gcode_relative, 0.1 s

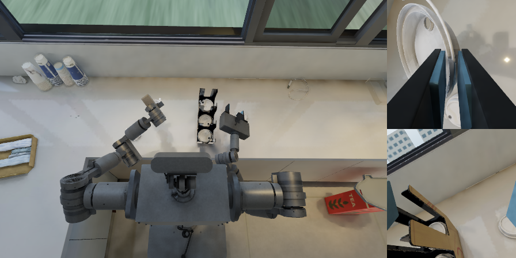R 462 -256 324, 98 -13 -18, -20 -88 -43, 82. L 533 181 223, 52 8 -85, -67 -59 -46, 8. Camera -125 -20 1248, 46 -2 -89, -1 -100 1

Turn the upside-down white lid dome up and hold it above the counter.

T1 G91 G1 X5.4 Y18.0 Z13.3 A3.1 B-2.8 C-0.1 S82.0
T2 G91 G1 X-8.6 Y-4.9 Z15.3 A-1.8 B0.7 C2.1 S0.0
